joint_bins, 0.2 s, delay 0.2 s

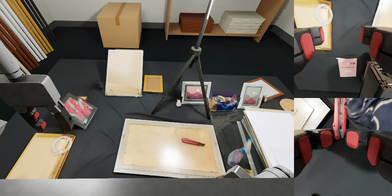R joints 80 -79 70 101 6 -87 -107, 257 -457 2, 0 -1 -100, -79 -62 0, 3. L joints -143 -69 125 -104 -58 133 -55, 481 430 379, -4 2 -100, -2 -100 -2, 106. Torso joints 39. Base. Camera 137 1 964, 67 -1 -74, -1 -100 0

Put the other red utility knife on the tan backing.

121 123 122 132 119 128 133 3 128 128 128 128 128 128 128 255 128 128 128 128
